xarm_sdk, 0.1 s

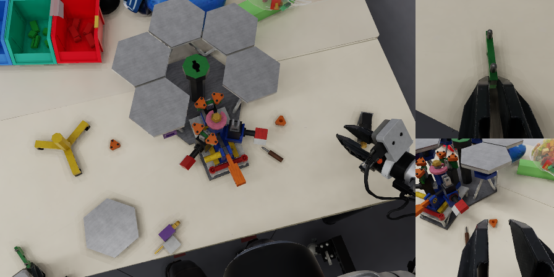R 267 -228 207, 77 51 -39, 55 -84 0, 19. L 176 425 13, 78 36 -51, 41 -91 -1, 6. Camera 83 70 929, 30 -7 -95, -22 -98 0
right.set_servo_cartesian([266.8, -228.0, 206.5, 179.8, -67.2, 33.6])
right.set_gripper_position(202)
left.set_servo_cartesian([175.9, 425.3, 13.3, -178.9, -59.5, 23.5])
left.set_gripper_position(63)

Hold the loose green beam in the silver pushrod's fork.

right.set_servo_cartesian([267.0, -228.2, 206.7, 179.9, -67.3, 33.4])
right.set_gripper_position(194)
left.set_servo_cartesian([184.2, 412.4, 39.6, -181.4, -60.0, 24.5])
left.set_gripper_position(0)
